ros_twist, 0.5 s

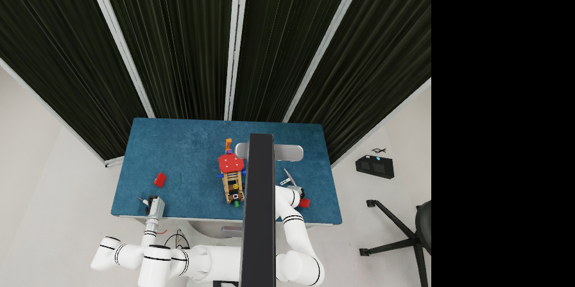R 330 -363 36, -19 -43 -88, 91 -42 0, 65, tips -9 61 134, -8 144 141, -15 90 84, -33 89 79, -52 94 76. L 278 406 26, 36 71 -61, 89 -46 0, 36, tips -7 64 136, -5 122 143, 5 84 86, 23 85 82, 42 91 79. Camera -11 51 1268, 48 1 -88, 4 -100 1

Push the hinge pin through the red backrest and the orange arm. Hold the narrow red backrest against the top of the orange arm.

right_twist: {linear: {x: -0.003, y: -0.005, z: -0.009}, angular: {x: 0.00, y: 0.00, z: 0.00}}
right_gripper: {position: 0.072}
right_thumb: {thumb_x: 0.000, thumb_y: 0.000, thumb_z: 0.000}
right_index: {index_x: 0.000, index_y: 0.000, index_z: 0.000}
right_middle: {middle_x: 0.000, middle_y: 0.000, middle_z: 0.000}
right_ring: {ring_x: 0.000, ring_y: 0.000, ring_z: 0.000}
right_little: {little_x: 0.000, little_y: 0.000, little_z: 0.000}
left_twist: {linear: {x: 0.010, y: 0.020, z: -0.017}, angular: {x: 0.00, y: 0.00, z: 0.00}}
left_gripper: {position: 0.043}
left_thumb: {thumb_x: 0.000, thumb_y: 0.000, thumb_z: 0.000}
left_index: {index_x: 0.000, index_y: 0.000, index_z: 0.000}
left_middle: {middle_x: 0.000, middle_y: 0.000, middle_z: 0.000}
left_ring: {ring_x: 0.000, ring_y: 0.000, ring_z: 0.000}
left_little: {little_x: 0.000, little_y: 0.000, little_z: 0.000}
